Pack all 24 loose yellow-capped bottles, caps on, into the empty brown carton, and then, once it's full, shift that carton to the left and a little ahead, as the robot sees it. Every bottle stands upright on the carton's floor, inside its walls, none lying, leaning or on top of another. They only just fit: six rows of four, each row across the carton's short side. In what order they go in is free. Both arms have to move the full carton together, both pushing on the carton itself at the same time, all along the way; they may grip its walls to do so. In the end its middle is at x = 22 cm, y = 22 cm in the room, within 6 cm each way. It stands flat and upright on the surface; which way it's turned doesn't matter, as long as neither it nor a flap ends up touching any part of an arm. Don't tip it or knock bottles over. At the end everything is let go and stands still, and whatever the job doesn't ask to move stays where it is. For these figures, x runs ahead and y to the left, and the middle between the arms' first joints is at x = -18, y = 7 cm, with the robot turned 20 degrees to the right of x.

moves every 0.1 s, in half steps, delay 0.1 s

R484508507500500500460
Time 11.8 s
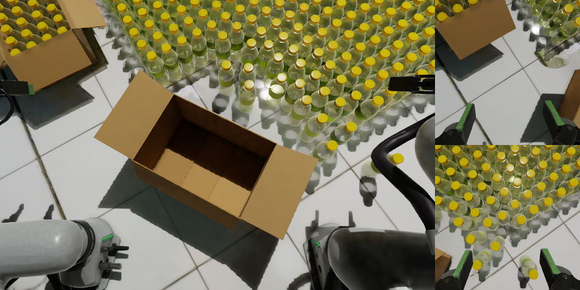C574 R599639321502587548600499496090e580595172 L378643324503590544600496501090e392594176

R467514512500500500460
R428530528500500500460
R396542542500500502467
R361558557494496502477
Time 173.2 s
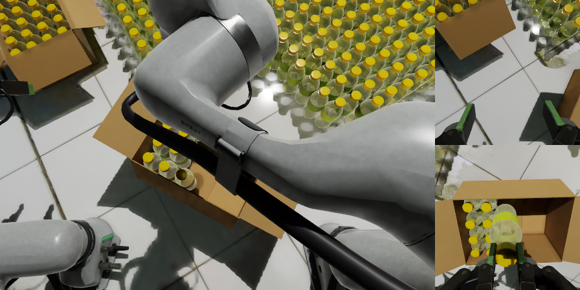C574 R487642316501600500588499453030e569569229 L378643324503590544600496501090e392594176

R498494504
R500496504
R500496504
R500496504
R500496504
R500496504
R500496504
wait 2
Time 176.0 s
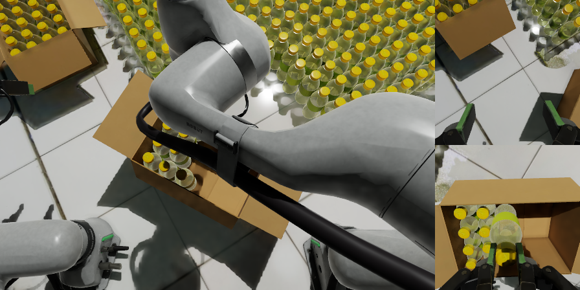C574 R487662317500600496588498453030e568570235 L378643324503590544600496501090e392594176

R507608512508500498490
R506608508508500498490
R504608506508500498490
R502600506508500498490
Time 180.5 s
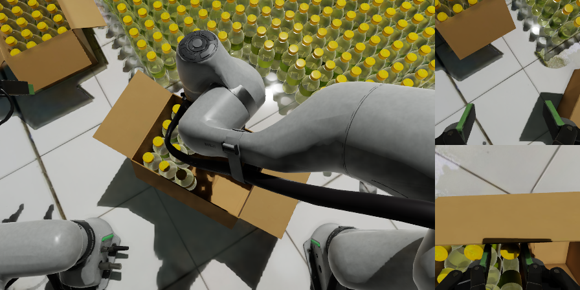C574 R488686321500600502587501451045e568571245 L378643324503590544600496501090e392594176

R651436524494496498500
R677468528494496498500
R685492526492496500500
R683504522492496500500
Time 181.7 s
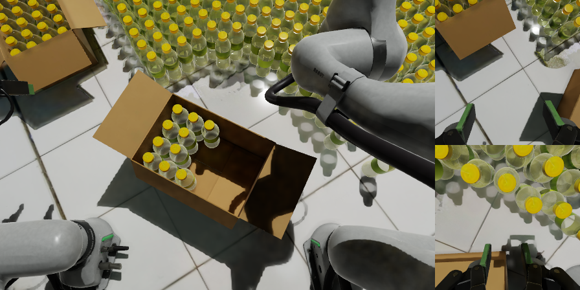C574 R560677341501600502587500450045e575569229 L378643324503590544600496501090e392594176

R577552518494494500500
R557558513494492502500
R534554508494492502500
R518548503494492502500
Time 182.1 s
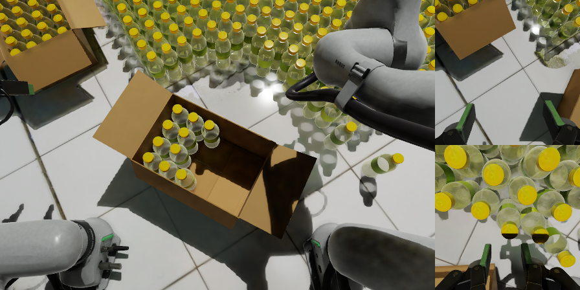C574 R573683344501600502587500451045e577569234 L378643324503590544600496501090e392594176

R508534500496494502500
R504522498496494500500
R504514496496494500500
R504510496496494500500
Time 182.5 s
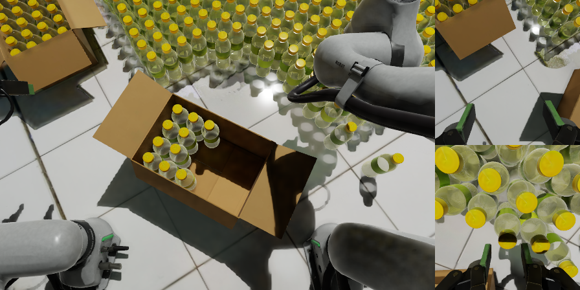C574 R574686345501600501587500451045e578569236 L378643324503590544600496501090e392594176

R504510496496494502500
R504510496496494502500
R504510496496496502500
R502510496496496502500
R502510496496496502500
R502510496496496502500
R502510496496496502500
R502510496496496502500
R500508496
R498504496
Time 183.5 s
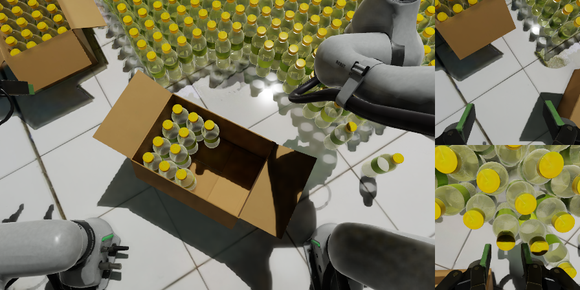C574 R575687344501600501588500452045e578569237 L378643324503590544600496501090e392594176

R498502498
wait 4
R496500498
R496500498
R496500498
R496498498
R496498498
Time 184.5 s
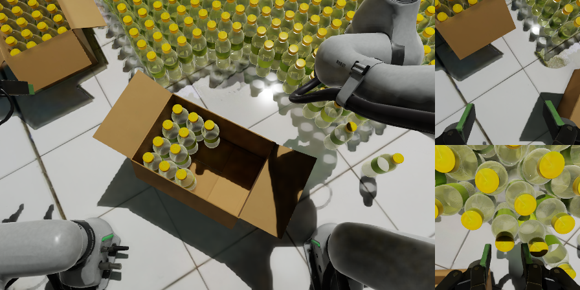C574 R575687344500600500588500453045e578569237 L378643324503590544600496501090e392594176

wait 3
R498510498
R498522498
R500536498
R500546500
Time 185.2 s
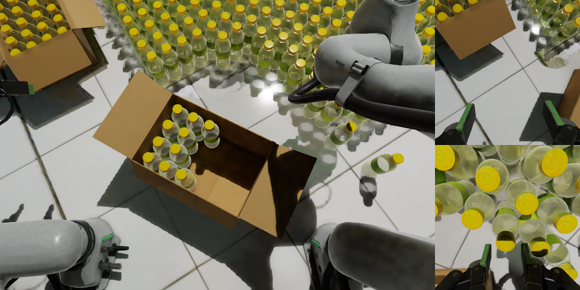C574 R574689344500600499588500453045e578569239 L378643324503590544600496501090e392594176

R500544504
R502538506
R502526508
R504514508
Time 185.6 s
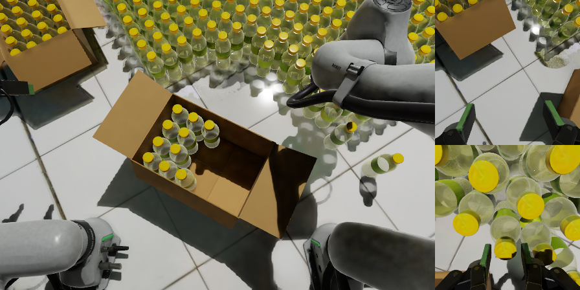C574 R574694343499600498588500453045e579569242 L378643324503590544600496501090e392594176

R504508506
R504504506504500496500
R504504506504500496500
R504504506504500496500
R504504506504500496500
R506504506504500496500
R506504504
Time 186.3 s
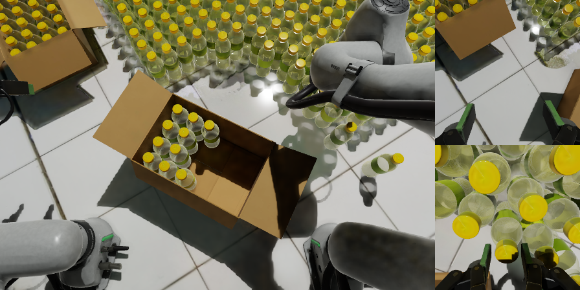C574 R574695344499600498588500453045e579569242 L378643324503590544600496501090e392594176

R504504502
R504502502
R504502502
R504502502
R504502502
R504502502
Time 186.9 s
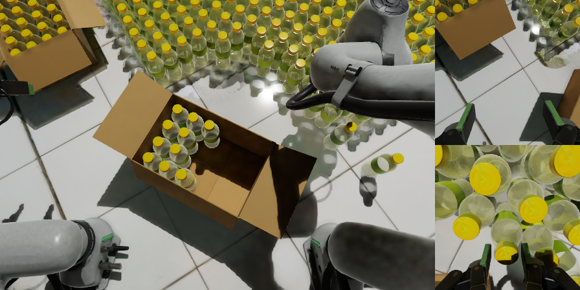C574 R574695344499600499589500454045e579569243 L378643324503590544600496501090e392594176

hold
hold
hold
hold
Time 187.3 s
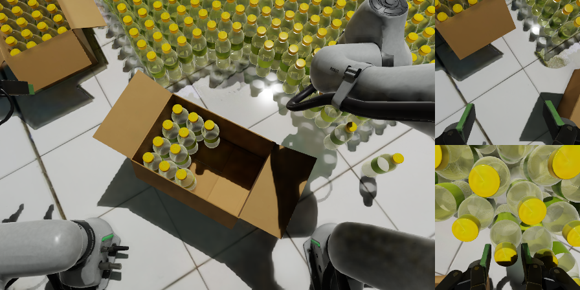C574 R574695344500600499589499453045e579569243 L378643324503590544600496501090e392594176

hold
R498500500500500500460
R498498500500500500460
R498498500500500500460
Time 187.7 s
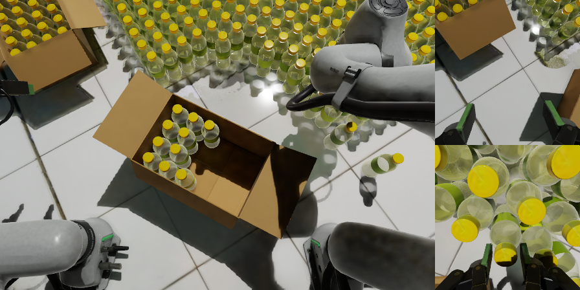C574 R574695344500600499588499453033e579569243 L378643324503590544600496501090e392594176

R498498500500500500467
R500482500500500500470
R500466500500500500470
R498428498500500500470
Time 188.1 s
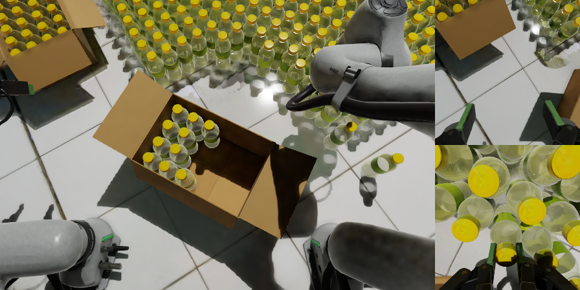C574 R574695344500600499588499453030e579569241 L378643324503590544600496501090e392594176

R498390498
R488342493
R481310487
R457296476
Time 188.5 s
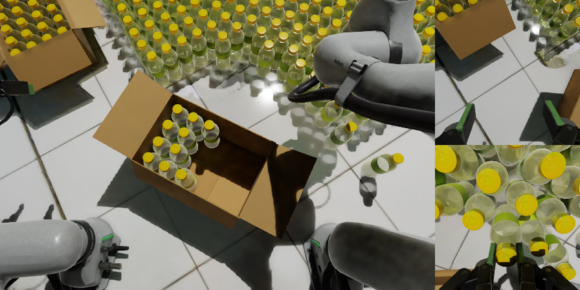C574 R574681345502600499588498453030e577569235 L378643324503590544600496501090e392594176

R436294463
R405312447
R383330436500500506490
R362362424500500506490
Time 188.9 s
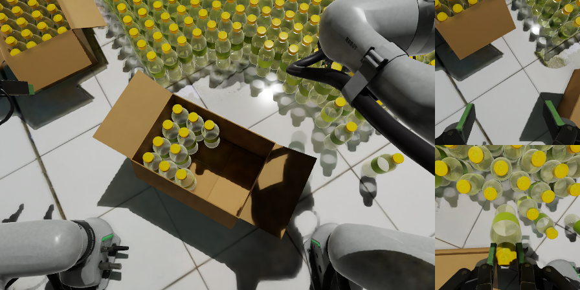C574 R567657341503600500588497453030e575569223 L378643324503590544600496501090e392594176

R348386418498498506490
R337416411498498506490
R333436407496498506490
R329454405496500506490
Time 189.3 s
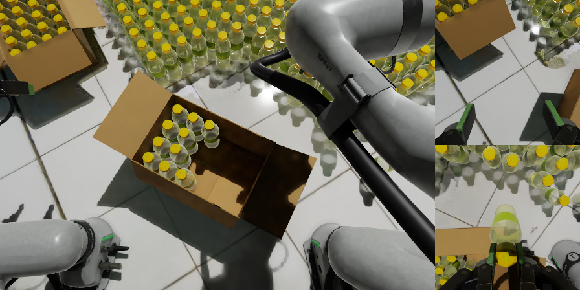C574 R545643330503600501588498453030e573571214 L378643324503590544600496501090e392594176

R329466405496500506490
R331472405496500506490
R331474405496498506490
R331474405496498506490
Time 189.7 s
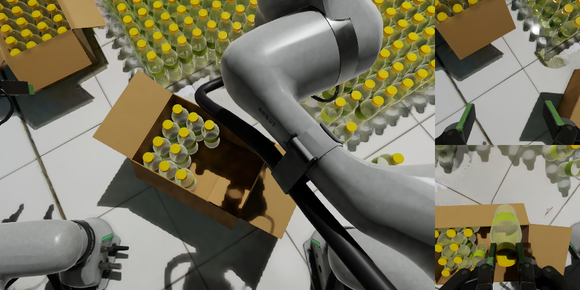C574 R519642318503600502588498452030e571572210 L378643324503590544600496501090e392594176

R331472405494498506490
R339474411494498506490
R346476418492498506490
R364482429490500507490
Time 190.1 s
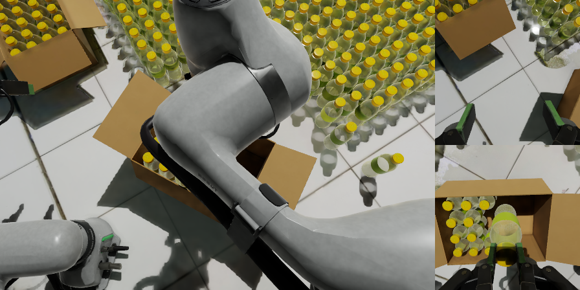C574 R496642304503600504588499452030e570573209 L378643324503590544600496501090e392594176

R377488439490500507490
R400500453490498507490
R418508466492498508490
R443510481494498506490
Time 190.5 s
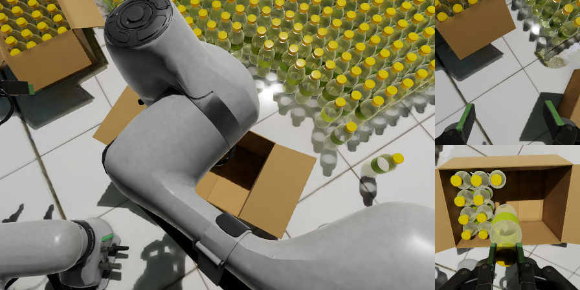C574 R479644294503600502588499452030e567572214 L378643324503590544600496501090e392594176

R462508490496498506490
R476496499
R484488501
R488484501
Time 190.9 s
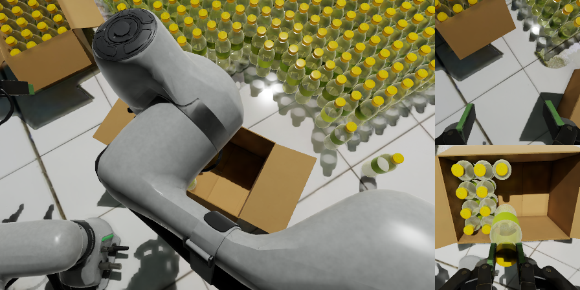C574 R475647293502600500588499452030e567571217 L378643324503590544600496501090e392594176

R490484499
R490482499
R490482499
R490484497
R490484497
R492484498
R492484498
R492484498
R492484498
R492484498
R492486498
R494490498
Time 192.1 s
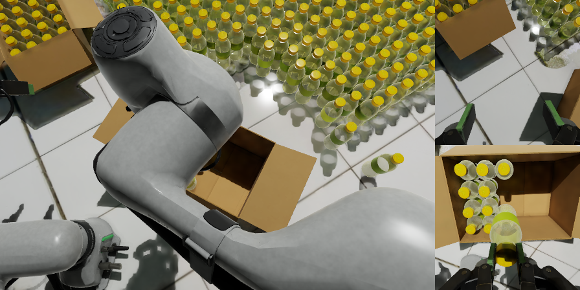C574 R474646294500600501588500452030e567571218 L378643324503590544600496501090e392594176

R498494496
R500498496
R500498496
R500498496
R500498496
R502500496
R502500496
R502500496
R502500496
R502500496
R502516494
R502534494
R502564494
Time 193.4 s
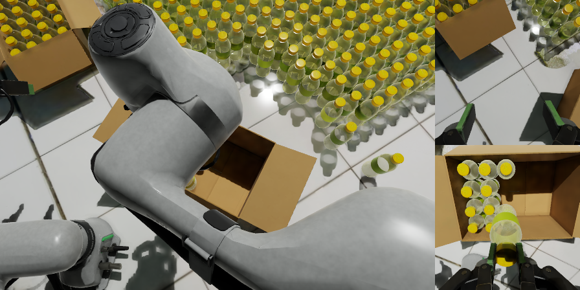C574 R474646294500600501588500452030e567571218 L378643324503590544600496501090e392594176

R500590496
R498606498
R498614500
R500614500
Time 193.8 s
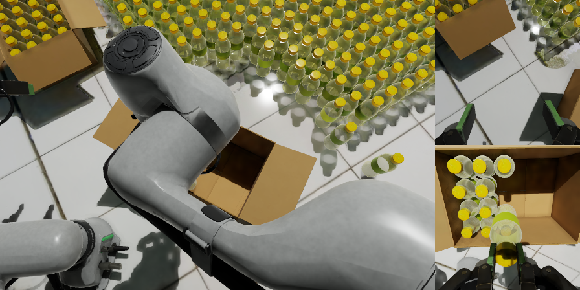C574 R474659293501600499588499453030e566571220 L378643324503590544600496501090e392594176

R502612504
R504612506
R502614504
R498610500
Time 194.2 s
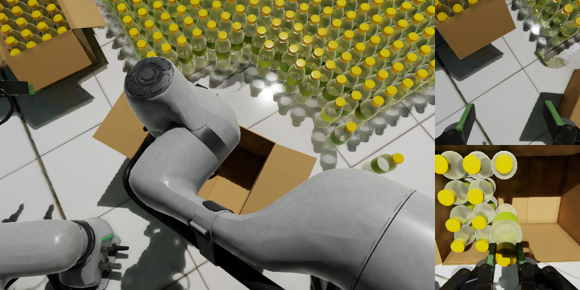C574 R474672293501600499589499454030e566571225 L378643324503590544600496501090e392594176

R498602502
R496586502
R496572502
R496556502
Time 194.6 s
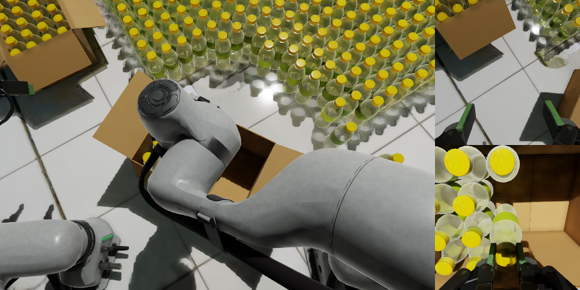C574 R475687293501600499588499453030e565570234 L378643324503590544600496501090e392594176

R496546500
R496538500
R496532500
R496524500
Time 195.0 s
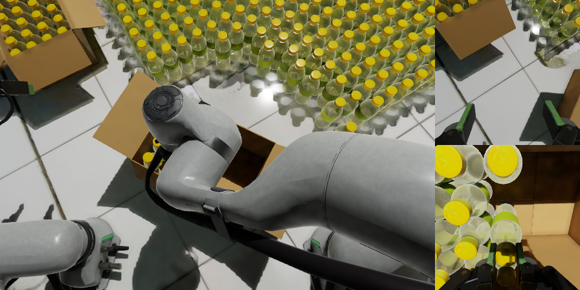C574 R474692293501600498588498453030e565571240 L378643324503590544600496501090e392594176

R496518500
R496512500
R496510498
R498508498
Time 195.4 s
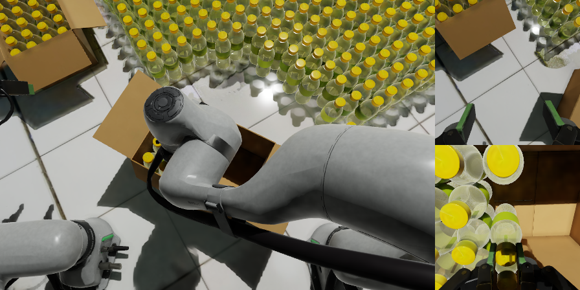C574 R474693293501600498588498453030e565571243 L378643324503590544600496501090e392594176

R498506498
R498506498
R498506498
R498506498
R498506498
R498506500
R500504500
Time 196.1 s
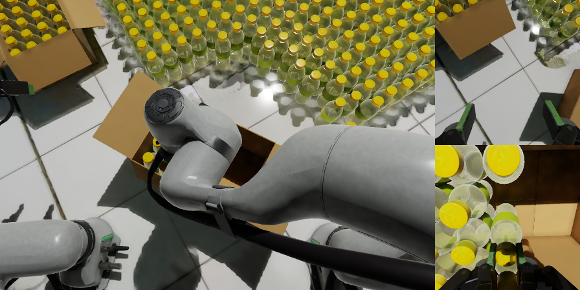C574 R474694293500600498588499453030e565571243 L378643324503590544600496501090e392594176

hold
hold
R500500502502500500515
R500500502502500500515
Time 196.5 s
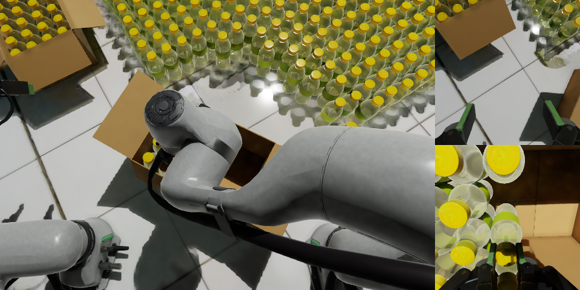C574 R474694293500600499588499453030e565571242 L378643324503590544600496501090e392594176

R500480502502500500515
R504462500500500498509
R512422505
R518386509
